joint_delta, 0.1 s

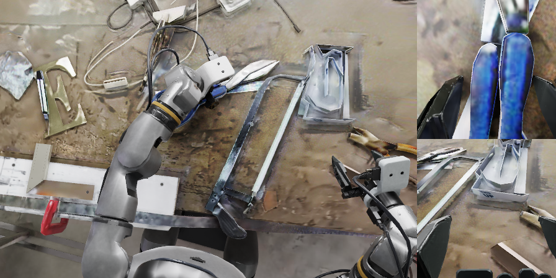R joints -18 -51 -31 -18 21 74 57, 311 -261 126, 73 37 -57, 40 -91 -9, 82. L joints -86 20 -62 63 -28 56 -50, 408 70 12, 25 -27 -93, -73 -68 0, 62. Camera 152 4 802, 18 5 -98, 25 -97 0

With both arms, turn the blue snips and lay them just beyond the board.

R407539505516518579471500 L495512498475501527498490
